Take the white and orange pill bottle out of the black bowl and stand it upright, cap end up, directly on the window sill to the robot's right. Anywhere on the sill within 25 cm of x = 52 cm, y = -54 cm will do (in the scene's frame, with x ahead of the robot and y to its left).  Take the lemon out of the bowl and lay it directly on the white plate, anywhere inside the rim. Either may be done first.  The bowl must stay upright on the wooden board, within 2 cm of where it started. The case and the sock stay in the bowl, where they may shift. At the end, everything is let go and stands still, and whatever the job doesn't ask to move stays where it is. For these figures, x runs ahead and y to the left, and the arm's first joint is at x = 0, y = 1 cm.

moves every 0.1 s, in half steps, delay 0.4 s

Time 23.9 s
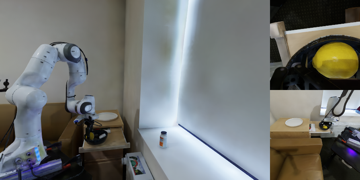C508 R413642515500600499490501600084e393477469

R500496502
R498496500
R498496498
R498496498
R498496498
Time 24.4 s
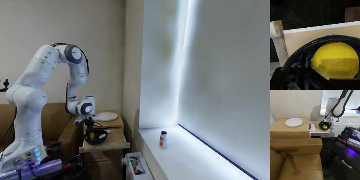C508 R413643516500600500490500599084e394479470

R498496498
R498496498
R498496498500500500460
R498496498500500500460
R498496498500500500460
R499496496500500502460
R499500496500500502460
R499500496500500502460
R499472496500500502460
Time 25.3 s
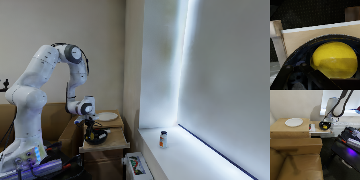C508 R413643516500600500490500599073e393479470

R499446496
R501412496
R503386496
R503380496
R503384492
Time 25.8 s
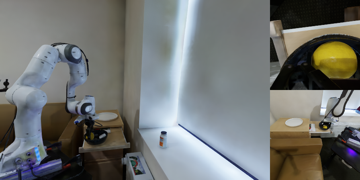C508 R413642516500600500490500599070e393477468

R500418490
R498450489
R497476491
R497490493
R500496498
